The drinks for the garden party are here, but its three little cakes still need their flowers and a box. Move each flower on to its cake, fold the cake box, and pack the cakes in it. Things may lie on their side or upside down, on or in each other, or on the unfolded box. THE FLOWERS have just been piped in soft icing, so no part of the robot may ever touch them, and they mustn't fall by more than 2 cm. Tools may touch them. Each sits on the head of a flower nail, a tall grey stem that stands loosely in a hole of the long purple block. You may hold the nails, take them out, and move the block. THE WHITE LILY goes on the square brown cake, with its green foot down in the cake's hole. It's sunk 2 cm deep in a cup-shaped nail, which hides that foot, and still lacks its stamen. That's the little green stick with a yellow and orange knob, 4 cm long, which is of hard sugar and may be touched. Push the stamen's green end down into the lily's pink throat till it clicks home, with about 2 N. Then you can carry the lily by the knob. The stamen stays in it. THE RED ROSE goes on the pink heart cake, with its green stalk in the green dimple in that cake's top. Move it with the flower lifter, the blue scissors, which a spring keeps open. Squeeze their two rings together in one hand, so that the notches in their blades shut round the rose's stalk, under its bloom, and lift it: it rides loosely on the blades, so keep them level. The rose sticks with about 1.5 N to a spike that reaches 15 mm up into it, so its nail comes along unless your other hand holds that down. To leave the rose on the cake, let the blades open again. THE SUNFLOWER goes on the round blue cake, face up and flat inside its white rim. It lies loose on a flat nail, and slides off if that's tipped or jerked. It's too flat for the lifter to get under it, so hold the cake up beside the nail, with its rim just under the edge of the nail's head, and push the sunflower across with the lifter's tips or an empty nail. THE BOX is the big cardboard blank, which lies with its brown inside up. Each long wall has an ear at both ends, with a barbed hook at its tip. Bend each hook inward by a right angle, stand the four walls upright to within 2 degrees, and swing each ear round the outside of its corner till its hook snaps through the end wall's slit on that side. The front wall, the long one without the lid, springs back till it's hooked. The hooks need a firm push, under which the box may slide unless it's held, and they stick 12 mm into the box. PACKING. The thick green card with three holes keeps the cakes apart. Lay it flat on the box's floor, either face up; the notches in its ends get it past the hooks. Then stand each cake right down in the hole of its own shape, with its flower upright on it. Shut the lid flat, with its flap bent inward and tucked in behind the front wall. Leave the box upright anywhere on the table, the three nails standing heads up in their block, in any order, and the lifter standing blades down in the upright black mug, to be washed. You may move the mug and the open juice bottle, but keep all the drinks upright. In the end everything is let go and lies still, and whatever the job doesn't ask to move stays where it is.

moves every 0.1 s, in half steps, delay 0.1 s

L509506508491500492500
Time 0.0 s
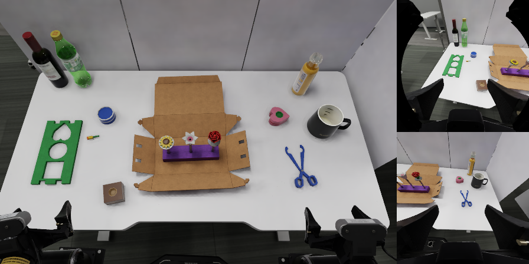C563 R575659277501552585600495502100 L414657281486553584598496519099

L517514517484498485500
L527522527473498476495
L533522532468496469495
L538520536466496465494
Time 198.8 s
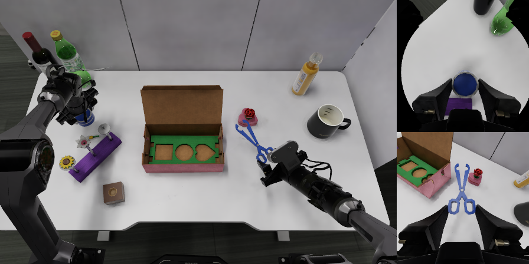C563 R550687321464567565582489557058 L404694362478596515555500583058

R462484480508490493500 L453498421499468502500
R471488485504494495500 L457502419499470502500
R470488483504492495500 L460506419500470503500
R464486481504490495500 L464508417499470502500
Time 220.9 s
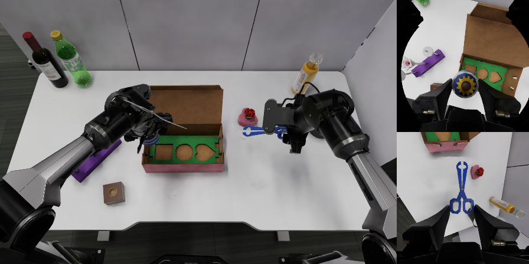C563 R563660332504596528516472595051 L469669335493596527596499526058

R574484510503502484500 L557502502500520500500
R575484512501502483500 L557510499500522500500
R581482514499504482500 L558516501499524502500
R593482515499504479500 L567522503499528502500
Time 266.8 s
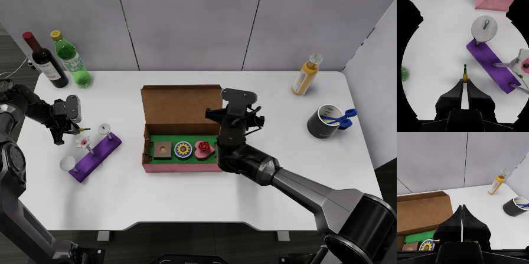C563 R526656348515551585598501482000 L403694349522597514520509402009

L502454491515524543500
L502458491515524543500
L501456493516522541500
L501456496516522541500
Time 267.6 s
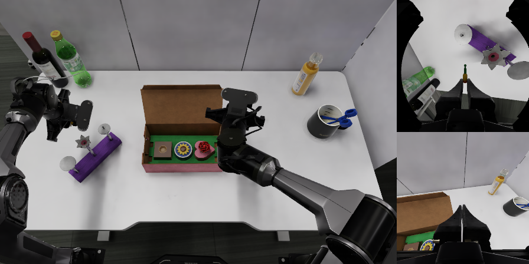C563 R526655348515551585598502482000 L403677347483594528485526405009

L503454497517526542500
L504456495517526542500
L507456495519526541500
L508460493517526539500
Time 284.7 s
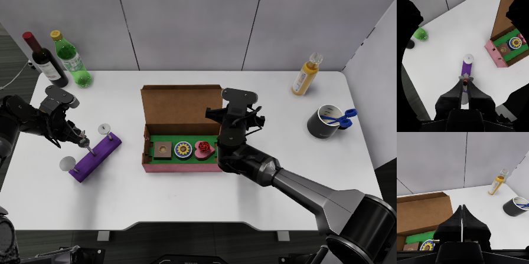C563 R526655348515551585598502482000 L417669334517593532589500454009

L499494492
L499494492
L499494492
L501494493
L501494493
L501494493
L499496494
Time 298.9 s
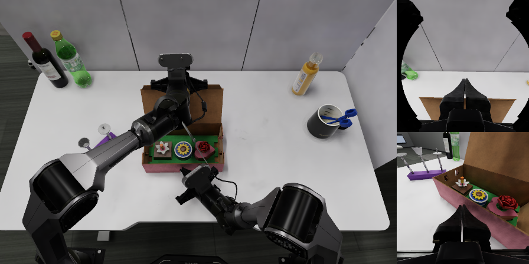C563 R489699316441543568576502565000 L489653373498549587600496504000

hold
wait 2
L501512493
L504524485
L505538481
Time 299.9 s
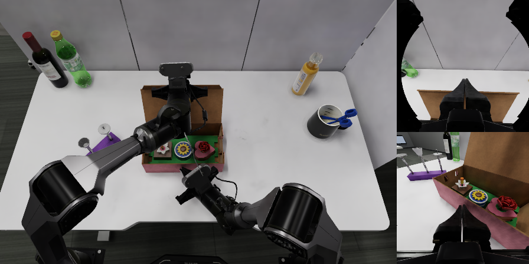C563 R489699316441542569576501565000 L489657370497547588600496505000

L503560471
L503566467493502502500
L502570466492502504500
L502546481492502504500
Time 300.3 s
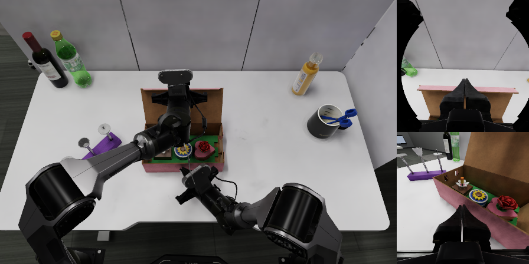C563 R489699316441542569576501565000 L490661367498546589600495505000

L502512501493502502500
L502478517493502502500
L502456530
L498450534
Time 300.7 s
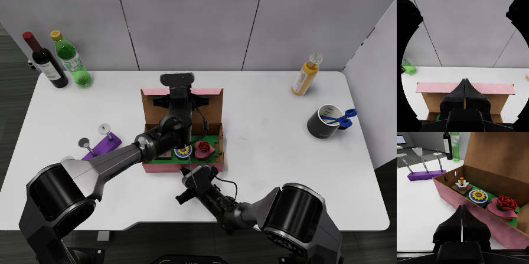C563 R489699316441542569576501565000 L491657368500547588600494503000

L494458533
L492484522496500505500
L493504512496500505500
L495516506
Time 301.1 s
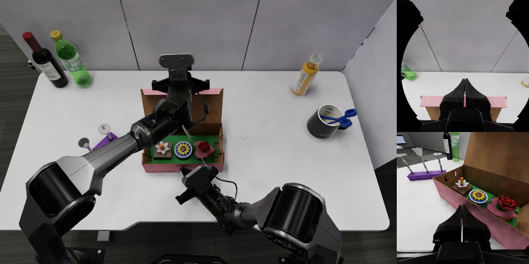C563 R489699316441542569576501565000 L491650371500547588600495503000

L496518505
L496518505
L495516506
L496516505
L496516505
L496516505
L495516506
L496516505
L495512503
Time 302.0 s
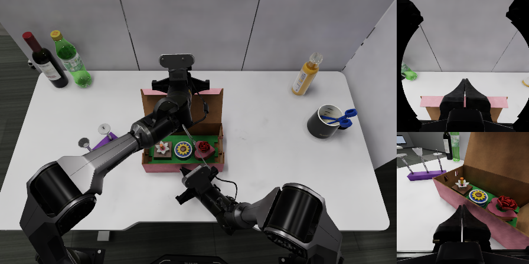C563 R489699316441542569576501565000 L491651372500548588600495503000

L496510502
L495510503
L496510502
L497510503
L496510502
L496510502
L497510503
L496510502
L496510502
L496510502
L496510502
L496510502
L497510503
L498510506496508505500
L499510507492518507500
L504510508488532508500
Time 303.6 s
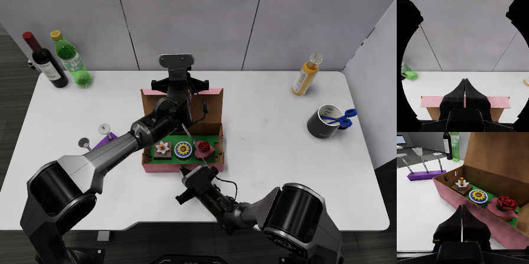C563 R489699316441542569576501565000 L490652372500549587600498501000

L509504508487542507500
L511496506489544507500
L510494503489544507500
L512492504491542505500
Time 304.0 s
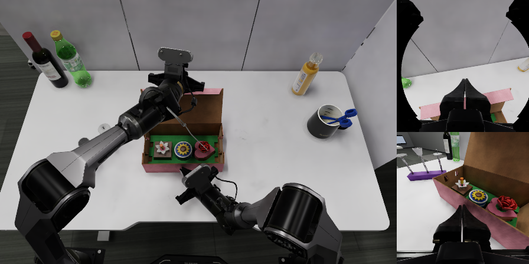C563 R489699316441542569576501565000 L490654373515558580598502480000

L512488504492540504500
L513486506492542504500
L512488507492544504500
L511494506491546505500
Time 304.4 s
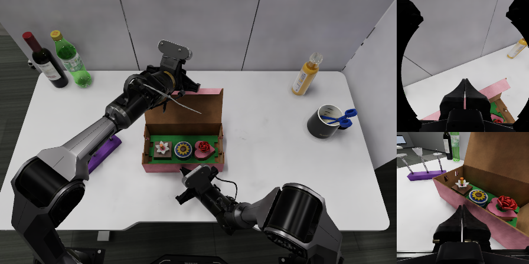C563 R489699316441542569576501565000 L491653374531563571591503458000

L509508502488546508500
L507514501487548510500
L508514499485548509500
L508514499485548509500
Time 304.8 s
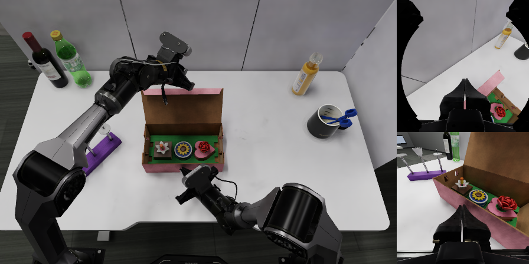C563 R489699316441542569576501565000 L492654374544570556577503436000

L507516498485546509500
L505526497487542507500
L504532498488534506500
L503532500491526505500
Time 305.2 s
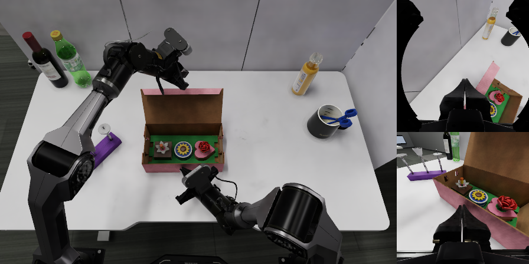C563 R489699316441542569576501565000 L492657374552576539560500420000

L503522500493516502500
L503518500497508500500
L503514503
L502518504
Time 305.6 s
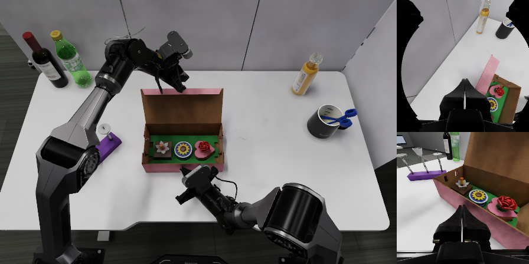C563 R489699316441542569576501565000 L492660373553578533554499416000

L502522504
L502524504
L502516504
L501508506
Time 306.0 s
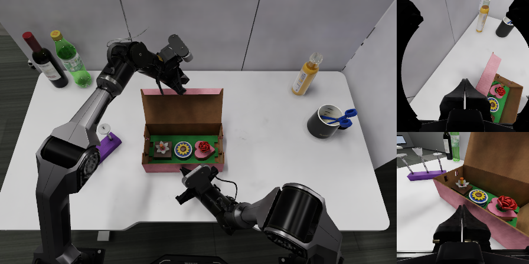C563 R489699316441542569576501565000 L492663373553579532554499416000

L501504506
L500502503
L500502503
L499500504
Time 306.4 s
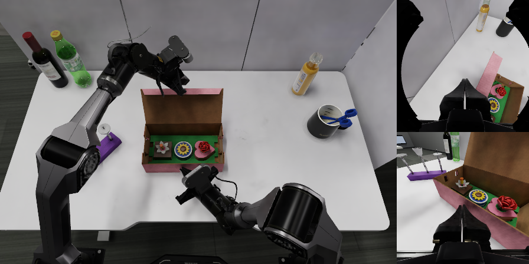C563 R489699316441542569576501565000 L492664373553579532554499416000

L501498506
L502498504
L502498504
L502498504
L499498504
L501498506
L502498504
L502498504
L499498504
L502498504
L502498504
L502498504
L502498504
L502498504
L500498503
hold
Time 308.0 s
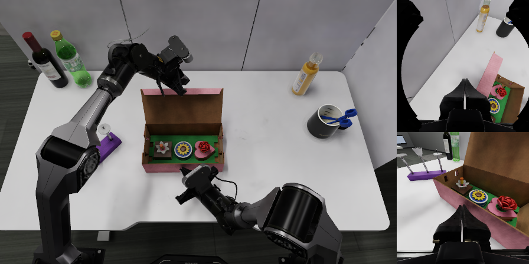C563 R489699316441542569576501565000 L493664373553578533554499416000

hold
hold
L498504493
L497508488
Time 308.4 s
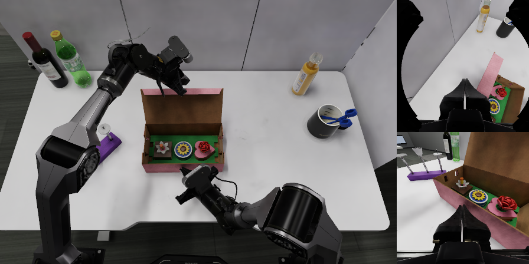C563 R489699316441542569576501565000 L492665373553578533554498416000

L499508482
L502506481
L503498474
L503496464497502503500
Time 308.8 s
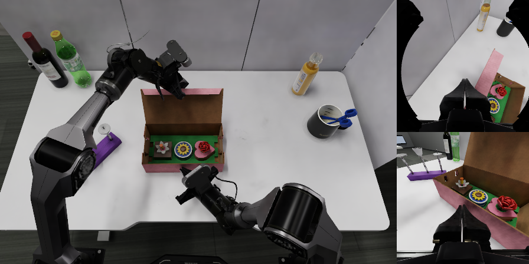C563 R489699316441542569576501565000 L491666371553577535556499417000

L503494448495504506500
L507494437492504509500
L506500435492504509500
L506506438491502508500
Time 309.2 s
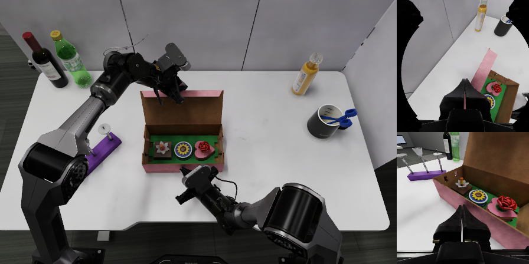C563 R489699316441542569576501565000 L491663365552578535555500417000

L505514433490502510500
L506522425488502511500
L506528423487504513500
L508536427487504513500
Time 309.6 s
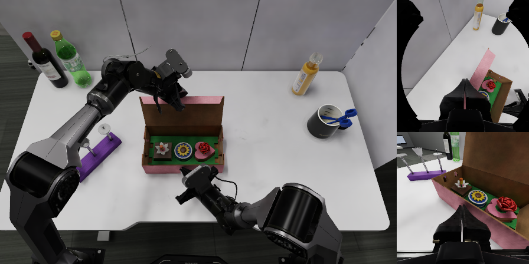C563 R489699316441542569576501565000 L491661358550579536556502417000

L506546428484506513500
L508554427484506513500
L506562428483506515500
L503562436484504513500
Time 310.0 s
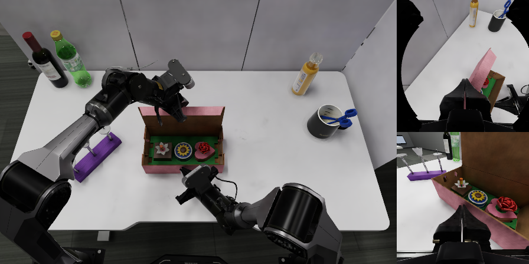C563 R489699316441542569576501565000 L492663350548581534555502417000

L501558447486502512500
L500546459490502510500
L501534467494502508500
L501526470495502506500
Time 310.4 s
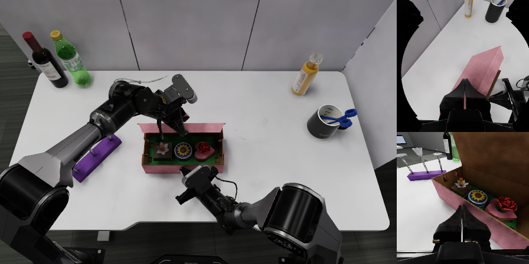C563 R489699316441542569576501565000 L492669344545584530555500416000

L503526471496502505500
L503528471493502505500
L501528470493502505500
L501526473493502505500
